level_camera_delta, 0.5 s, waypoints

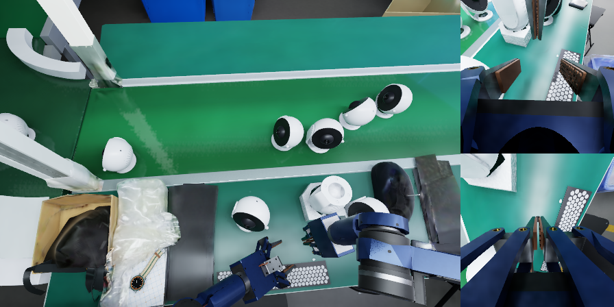R 222 681 36, -3 100 -2, 29 -1 -96, 3. L 154 685 -1, 67 68 29, 42 -2 -91, 59. Camera 780, 1 92 40, 100 -1 0

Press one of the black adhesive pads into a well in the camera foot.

R545443557499500500498 L556461576502495495502
